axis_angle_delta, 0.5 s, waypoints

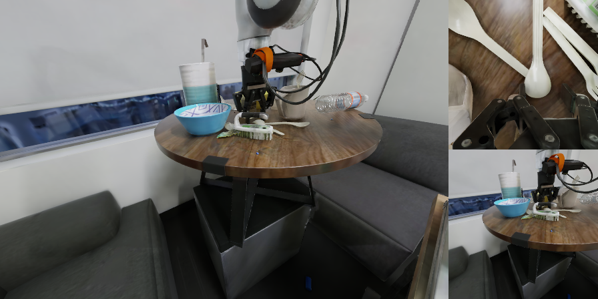R 530 138 15, -1 -5 -100, 30 95 -6, 52. Camera 184 489 168, 74 -47 -47, -57 -82 -7

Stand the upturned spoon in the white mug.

position: -0.3 -0.7 -0.8; rotation: -0.66 0.70 0.27 0.7; gripper: 5.2
